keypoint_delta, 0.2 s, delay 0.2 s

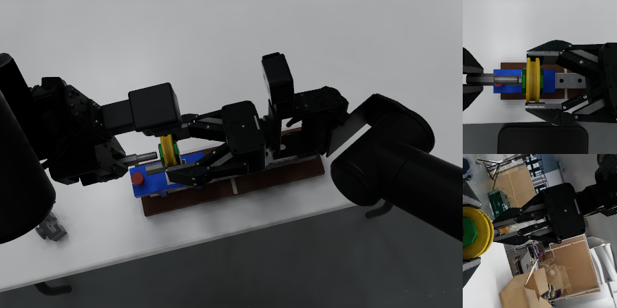R -79 658 190, -97 1 -22, -21 28 94, 56. L -152 644 175, 17 98 5, 22 1 -98, 14. Camera 825, 0 96 28, 100 0 0

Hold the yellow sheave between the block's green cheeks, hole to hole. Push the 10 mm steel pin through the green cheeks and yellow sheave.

R500500500492512539509489462 L506501501498501512504501485
